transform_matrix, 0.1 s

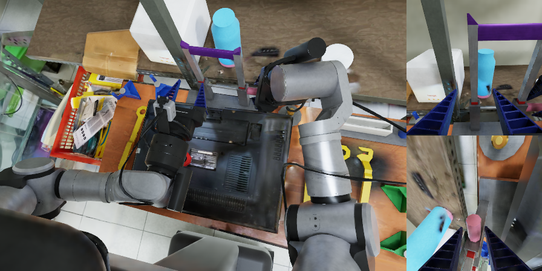R 494 -119 116, 29 33 -90, -96 6 -28, 39. L 450 41 222, 99 -6 -8, -6 -100 0, 61. Camera 179 -173 854, 22 23 -95, 18 -96 -20
right matrix: 0.035 -0.958 0.286 0.494 -0.943 0.063 0.326 -0.119 -0.330 -0.281 -0.901 0.116; gripper: 0.039
left matrix: 0.083 -0.065 0.994 0.450 -0.004 -0.998 -0.065 0.041 0.997 0.002 -0.083 0.222; gripper: 0.061

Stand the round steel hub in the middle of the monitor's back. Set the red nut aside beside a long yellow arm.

right matrix: 0.033 -0.958 0.285 0.489 -0.944 0.063 0.323 -0.125 -0.328 -0.280 -0.902 0.127; gripper: 0.040
left matrix: 0.101 -0.096 0.990 0.450 -0.001 -0.995 -0.097 0.034 0.995 0.009 -0.101 0.220; gripper: 0.062
